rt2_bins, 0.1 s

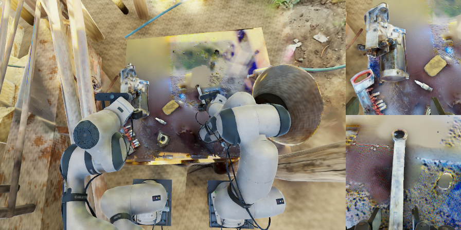R 559 -117 20, 54 17 -82, 29 -96 0, 44. L 353 269 419, 51 0 -86, -1 -100 -1, 89. Camera 75 25 1150, 34 6 -94, 2 -100 -6

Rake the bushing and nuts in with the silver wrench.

0 128 128 128 128 128 128 127 128 128 128 128 128 128 0
